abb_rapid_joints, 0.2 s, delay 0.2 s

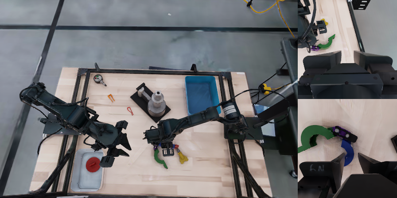R joints 13 123 90 -57 0 6, -82 -67 35, 1 -1 -100, 99 11 1, 33. L joints -26 82 83 -46 -1 160, -185 104 292, -32 -63 -71, -95 22 23, 22. Camera -297 23 1031, 42 1 -91, 3 -100 1
T_ROB_R: MoveAbsJ [13.4,122.9,90.2,-57.5,0.3,5.5], vmax, fine, tool0;
T_ROB_R: g_MoveTo 32.6;
T_ROB_L: MoveAbsJ [-26.2,81.7,82.9,-46.2,-0.6,160.2], vmax, fine, tool0;
T_ROB_L: g_MoveTo 21.8;

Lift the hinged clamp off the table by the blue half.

T_ROB_R: MoveAbsJ [13.5,123.0,88.1,-54.8,0.4,5.6], vmax, fine, tool0;
T_ROB_R: g_MoveTo 32.9;
T_ROB_L: g_MoveTo 22.0;
